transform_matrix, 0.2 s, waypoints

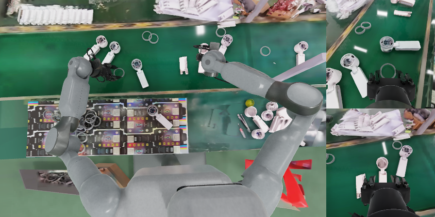R 614 -207 97, 41 -7 -91, -16 -99 0, 59. L 571 276 22, 18 -47 -87, -94 -35 0, 57. Camera 199 36 1237, 13 0 -99, -5 -100 0
right matrix: 0.898 -0.158 0.411 0.614 -0.141 -0.987 -0.070 -0.207 0.417 0.005 -0.909 0.097; gripper: 0.059
left matrix: 0.302 -0.937 0.177 0.571 -0.812 -0.350 -0.467 0.276 0.499 -0.003 -0.866 0.022; gripper: 0.057

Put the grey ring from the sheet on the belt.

right matrix: 0.896 -0.158 0.415 0.613 -0.140 -0.987 -0.073 -0.207 0.421 0.007 -0.907 0.097; gripper: 0.060
left matrix: 0.302 -0.937 0.178 0.573 -0.813 -0.350 -0.466 0.276 0.499 -0.005 -0.867 0.019; gripper: 0.050
